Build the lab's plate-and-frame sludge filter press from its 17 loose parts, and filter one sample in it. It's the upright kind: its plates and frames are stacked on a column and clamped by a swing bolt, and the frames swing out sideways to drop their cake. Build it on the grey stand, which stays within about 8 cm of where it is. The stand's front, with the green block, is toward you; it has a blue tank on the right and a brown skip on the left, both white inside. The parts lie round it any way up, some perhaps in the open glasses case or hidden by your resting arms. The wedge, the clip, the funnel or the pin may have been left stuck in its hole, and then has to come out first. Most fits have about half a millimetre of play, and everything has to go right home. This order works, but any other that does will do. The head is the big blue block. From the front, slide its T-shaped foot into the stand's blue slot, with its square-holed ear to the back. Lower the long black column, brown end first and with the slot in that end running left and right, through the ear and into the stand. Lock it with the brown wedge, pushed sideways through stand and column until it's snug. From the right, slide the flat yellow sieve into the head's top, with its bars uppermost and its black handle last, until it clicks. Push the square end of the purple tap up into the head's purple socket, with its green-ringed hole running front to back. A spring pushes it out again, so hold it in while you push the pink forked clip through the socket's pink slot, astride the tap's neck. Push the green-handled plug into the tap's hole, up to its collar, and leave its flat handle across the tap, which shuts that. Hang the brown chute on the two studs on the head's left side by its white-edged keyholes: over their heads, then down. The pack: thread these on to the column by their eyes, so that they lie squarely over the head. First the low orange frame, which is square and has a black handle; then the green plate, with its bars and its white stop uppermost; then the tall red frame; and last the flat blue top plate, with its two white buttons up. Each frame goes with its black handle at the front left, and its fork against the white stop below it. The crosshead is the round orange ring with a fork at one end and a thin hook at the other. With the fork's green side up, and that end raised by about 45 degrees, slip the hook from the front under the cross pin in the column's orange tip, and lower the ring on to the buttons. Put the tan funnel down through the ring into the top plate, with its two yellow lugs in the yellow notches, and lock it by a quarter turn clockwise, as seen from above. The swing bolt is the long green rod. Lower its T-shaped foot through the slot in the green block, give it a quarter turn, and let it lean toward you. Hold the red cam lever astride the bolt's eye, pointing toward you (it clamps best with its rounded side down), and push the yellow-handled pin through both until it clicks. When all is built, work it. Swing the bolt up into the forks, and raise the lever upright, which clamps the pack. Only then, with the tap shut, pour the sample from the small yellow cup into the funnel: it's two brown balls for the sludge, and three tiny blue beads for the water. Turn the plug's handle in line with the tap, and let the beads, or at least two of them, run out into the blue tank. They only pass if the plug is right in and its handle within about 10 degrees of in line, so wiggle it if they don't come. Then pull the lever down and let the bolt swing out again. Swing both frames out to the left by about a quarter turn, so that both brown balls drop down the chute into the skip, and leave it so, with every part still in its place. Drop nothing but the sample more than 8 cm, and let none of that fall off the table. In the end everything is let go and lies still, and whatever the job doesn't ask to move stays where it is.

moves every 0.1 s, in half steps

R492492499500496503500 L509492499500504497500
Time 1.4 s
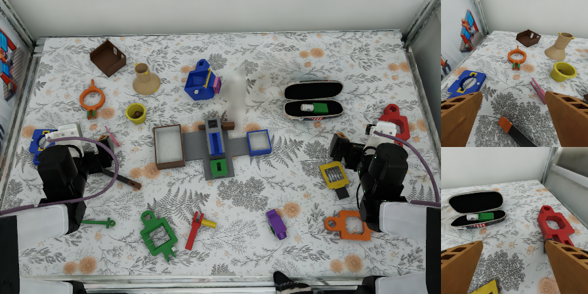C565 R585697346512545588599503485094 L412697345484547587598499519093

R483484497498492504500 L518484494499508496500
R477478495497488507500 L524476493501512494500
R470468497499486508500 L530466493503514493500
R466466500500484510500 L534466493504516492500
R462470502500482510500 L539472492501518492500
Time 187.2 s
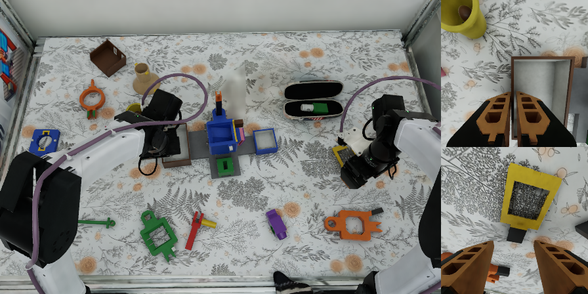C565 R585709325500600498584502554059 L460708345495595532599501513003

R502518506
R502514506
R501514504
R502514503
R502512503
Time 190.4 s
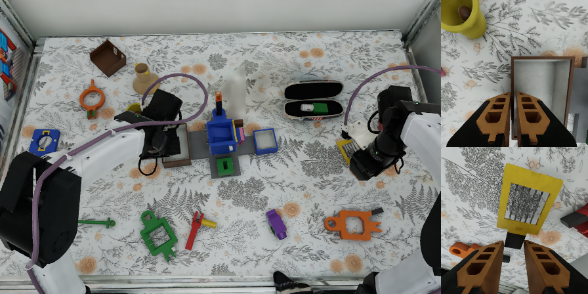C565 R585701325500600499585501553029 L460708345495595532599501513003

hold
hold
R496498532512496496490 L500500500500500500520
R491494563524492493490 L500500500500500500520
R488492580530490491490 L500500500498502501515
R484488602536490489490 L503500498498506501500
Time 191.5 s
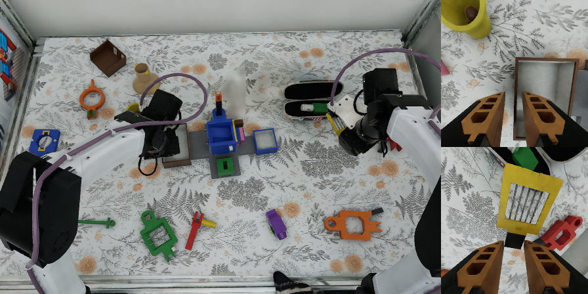C565 R580696345507597525578479559028 L459708345493595532599502516022

R471482614543492491490 L506468488
R469476615544494493490 L509454489
R467474612544494493490 L512442489502504496500
R462468616545494495490 L513424491507504493540
R458464613547494493490 L513410493511504487540
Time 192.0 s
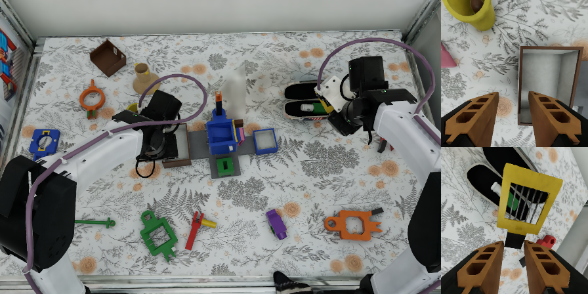C565 R575691358508590542574466558028 L458706342492596528599504515041

R457460612548496495490 L512406496512502486536
R452456608548496498490 L508400497514502478516
R448452606549496500490 L504398495515504470509
R442450605550494501490 L501394494516504464500
R423438609555492505490 L490380490517506456500
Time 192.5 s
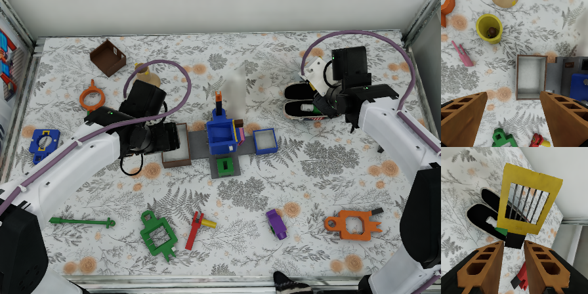C565 R565684372507578562569452553028 L457689341502593537598491515077

R408426615561490506490 L486376480517508451500
R394412613566490510490 L487370475518510446500
R386400609570490512490 L493366473519512444500
R385394597570490516490 L496366471519514444500
R385386590570490519490 L499364471521516443500
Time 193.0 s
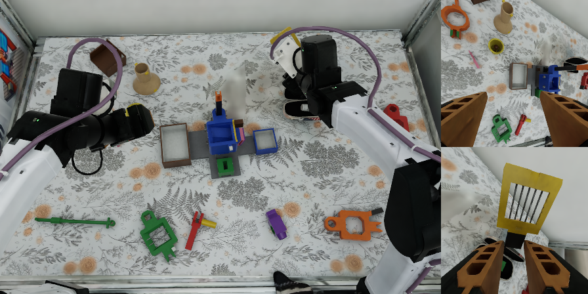C565 R546673384498560580566441546028 L450668339524585547592465516077

R382384572569492524490 L501354474523516442500
R377384561569492527490 L503338480529516440500
R383400542561492527490 L507342483529518445500
R393416530553494529490 L512356479528518450500
R405428519547496531490 L515368477526518454500
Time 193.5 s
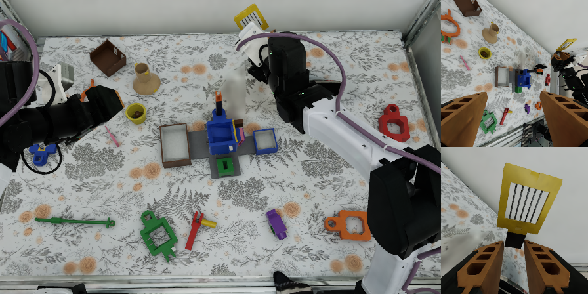C565 R522658390485534593569436535028 L444647336548568555577437511077

R432440519539498526490 L519396479522518465500
R432440512537498528490 L520418483520516476500
R426438506538496529490 L524436485517514483500
R413436498540494533490 L521444488515512487500
R427444501535496529490 L517446490516510488500
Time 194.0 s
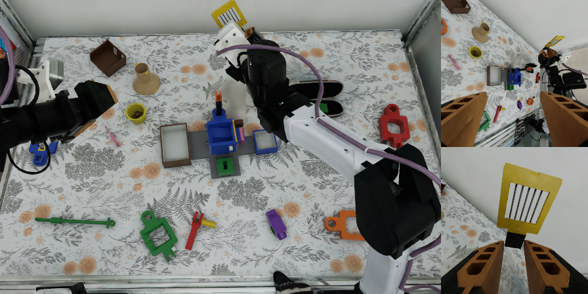C565 R509653388478521595573439531028 L445641335556562555571430508077

R428444495534496530490 L516446491517508490500
R430440491533496533490 L513452493516506491500
R438442493532496531490 L508464497513504493500
R428450482531494527490 L503480505508502497500
R424458476532496521490 L500494507
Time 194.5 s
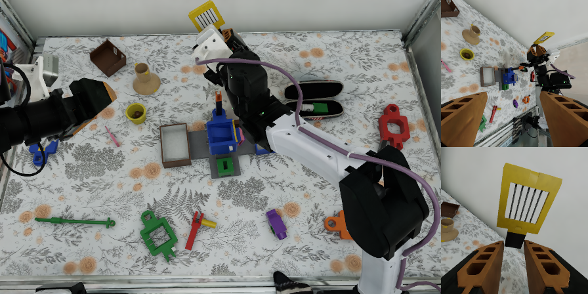C565 R496648384472510595577444529028 L447635333560556557568427501077

R433464479530498518490 L499498508
R433478472530502503490 L499500508
R435488468532508490490 L499500508
R446490472532510487490 L497502507
R443498465532512482490 L499504506
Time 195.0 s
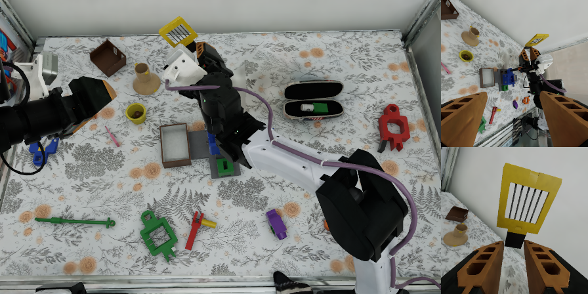C565 R483650376471504595572436525028 L447634334560555558568427500077

R447500460532514480490 L500504503
R452496460530516481490 L500506503
R452498453530516481490 L500506503
R453502448529516479490 L498506501
R457502450529516482490 L498506501
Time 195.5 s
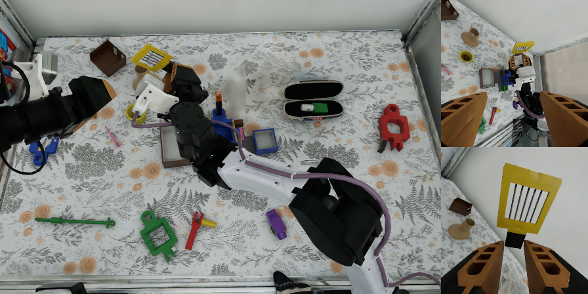C565 R472653366475500597558420515028 L447634334560555558568427500077

R458494449527514490490 L498506501
R462484451527512500490 L498506501
R466472453525508511490 L498506501
R471464457524506520490
R481468470521504522490
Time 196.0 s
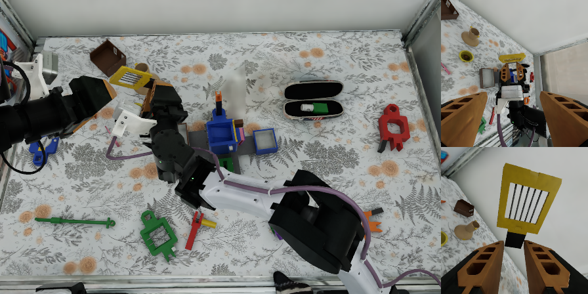C565 R464652356477492597553416506028 L447634334560555558568427500077

R484474474518504522490
R485482476517502520490
R484488474514502520490
R485492476513500518490
R487492478513500518490
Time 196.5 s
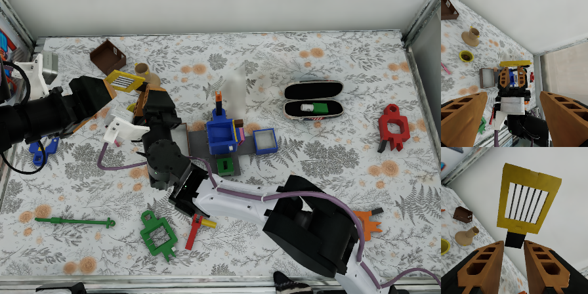C565 R461649352478487597557418502028 L447634334560556558568427500077

R489492481513500518490
R489494481513500518490
R486494480512500516490
R485494479512500516490
R487496482512500516490
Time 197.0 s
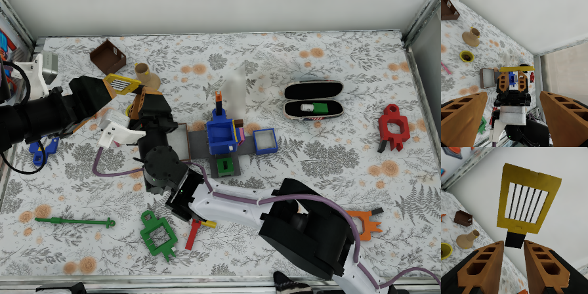C565 R460648349478484596560420500028 L446634334560556558568427500077

R492498486510500515490
R496502491509500513490
R498502494508500511490
R498502494508500511490
R495504493508500511490
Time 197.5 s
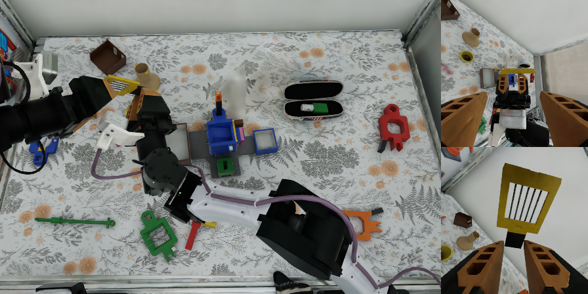C565 R459648349479482596561421499028 L446634334560556558568427500077

R498502494505500511490
R498494494505498511490
R503482493507498513490
R505480497505500511490
R503486498503500508490
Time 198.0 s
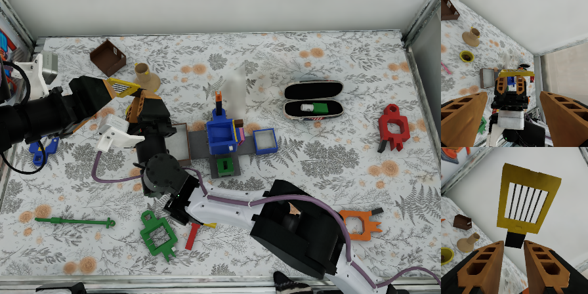C565 R459648348480479596564423497028 L446634334560556558568427500077

R500494500
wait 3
R500504500
R500504500
R500504500
R500504500
hold
hold
R500504500 L504498512487510507500
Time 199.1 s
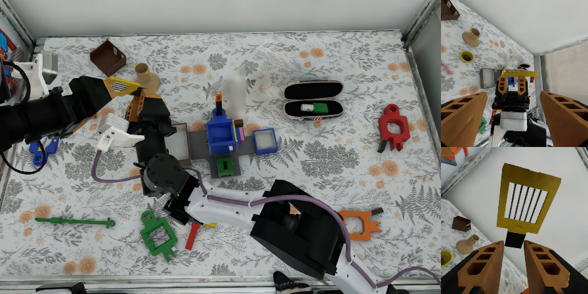C565 R459648348480479596565424497028 L446635334560556557568427500077

L506496523478518513500
L509488530470524519500
L511488519465528523500
L517498500465526523500
L523512488465524520500
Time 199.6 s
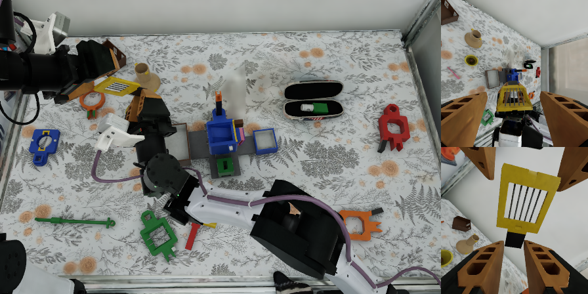C565 R459648348480479596565424497028 L447632347558570541576435501078

L521520470469518515500
L517522468477512509500
L515520470483506504500
L517514478490504503500
L518514484491504501500
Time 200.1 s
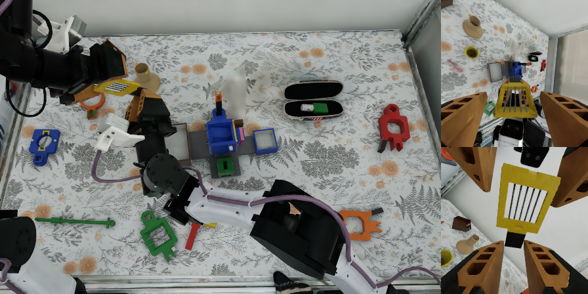C565 R459648348480479596565424497028 L449636345557576531580440502078

L518514487493502500500
L517516490
L518516494
L515502497
L512492499
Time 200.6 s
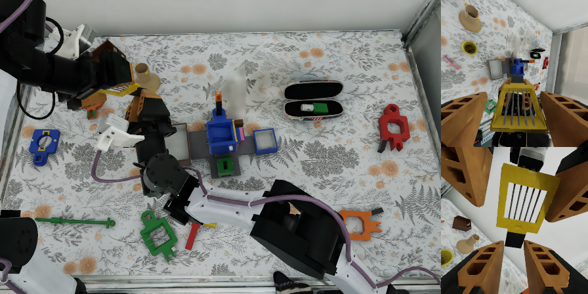C565 R459648348480479596565424497028 L451640345557578527580440503078

L509488496
L509488496
L508488494
L510488493
L507488493
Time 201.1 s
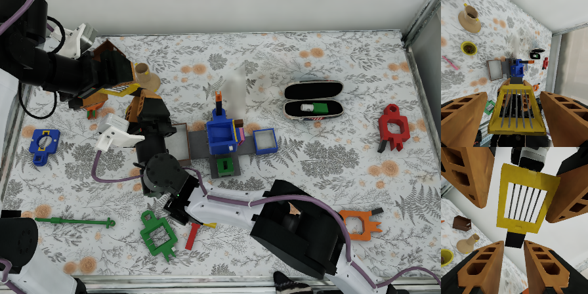C565 R459648348480479596565424497028 L452640345557578527580440504078

L505488494
L501488494
L499490496
L500492497
L500496497
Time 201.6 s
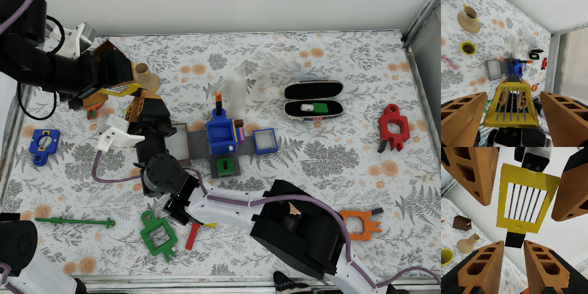C565 R459648348480479596565424497028 L452639344557577528580440504078

hold
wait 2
L500502497500502497500
L500504497499502496500
L500504497
hold
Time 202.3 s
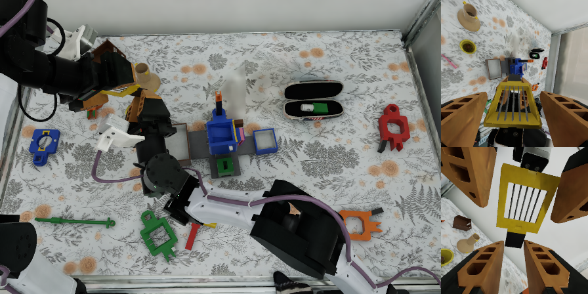C565 R459648348480479596565424497028 L452639344557577528580440504078

hold
hold
L500496500502502496466
L502496499501502494466
L504496499502504496482
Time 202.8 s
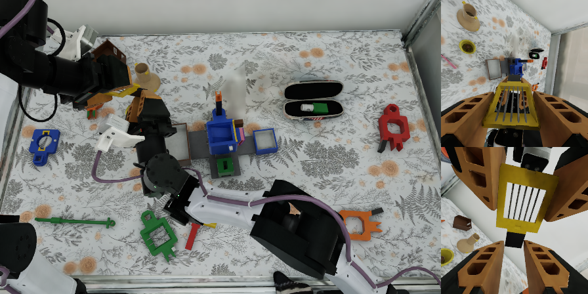C565 R459648348480479596565424497028 L452639344557577528579439504055

L504496499502504496489
L504496499502504496489
L504496499502504496489
L504496499
L504496499
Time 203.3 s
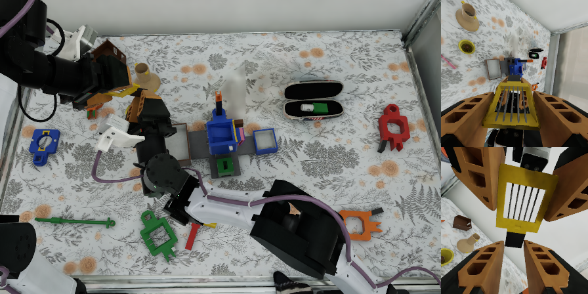C565 R459648348480479596565424497028 L452640344558577528579439504055

L504496499
L504496499
L504496499
L502498499
R498498501502500499514
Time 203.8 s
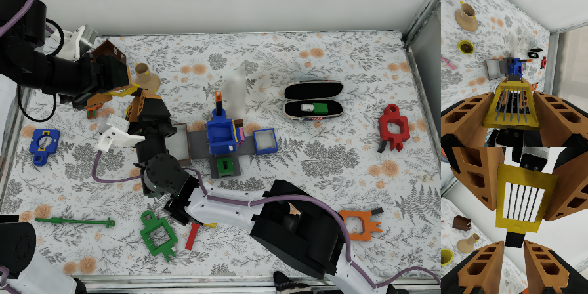C565 R459648348480479596565424497027 L452639344559576528579438503055

R498500501502500499512
R498500501502500499509
L494504502498496504490
L494504502498496504490
L494504502498496504490
L494504502498496504490
L494504502498496504490
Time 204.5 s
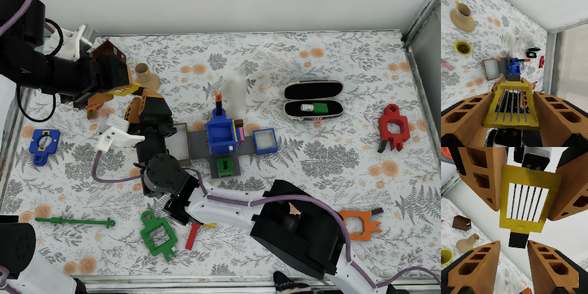C565 R459648348480479596564424497039 L453639344561575527577437501055

R499500496 L494504502498496504490
R500500493 L494504502
R502502486 L496504501
R504506478 L496502501
R507508465
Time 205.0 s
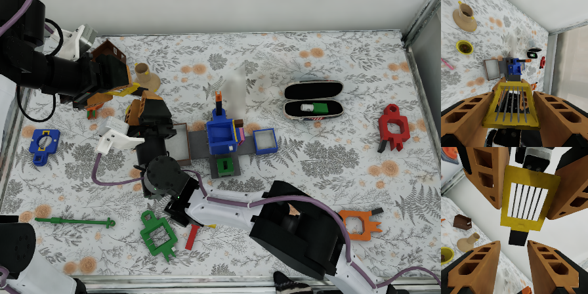C565 R459649347479479596563422497039 L452639344560575528578438502055

R511506460
R515496462
R520486469501504509500
R524476475503504510500
R526472479501504512500
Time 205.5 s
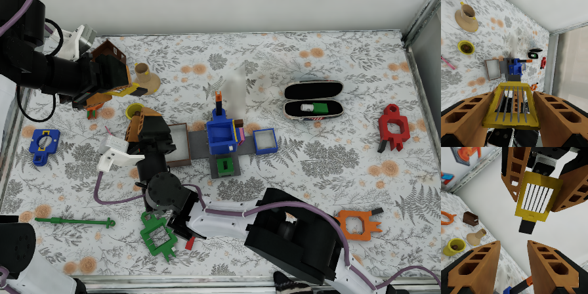C565 R458655341476481595560420499039 L452639344559576528579438503055

R526468479501506512500
R525462477502506513500
R524458478503504515500
R523460484504504512500
R525460490504504512500
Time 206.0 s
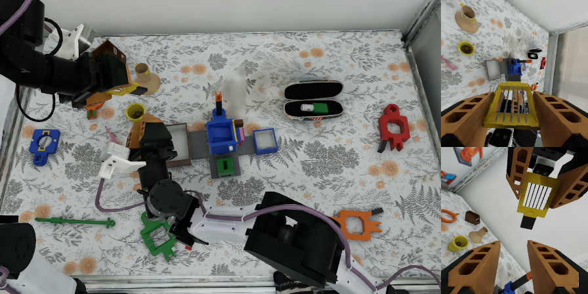C565 R459656338476481595560420499039 L452639344559576529578438502055

R523460494504506512500
R523460494501506512500
R521460495501504512500
R520462493501504512500
R515466494503504510500
